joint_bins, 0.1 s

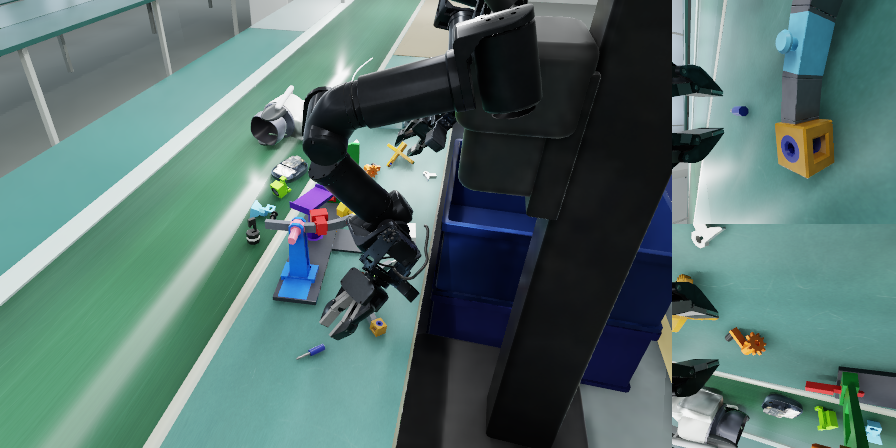R joints 77 -102 -5 -149 -22 70 -43, 208 -376 123, 64 -15 -75, 77 15 62, 43. L joints -73 4 -159 -106 110 83 71, 241 321 55, 52 53 -66, -71 70 0, 33. Camera 52 989 788, 21 -79 -57, -97 -26 0

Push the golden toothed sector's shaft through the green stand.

123 127 144 139 135 122 119 106 128 128 128 128 128 128 128 80
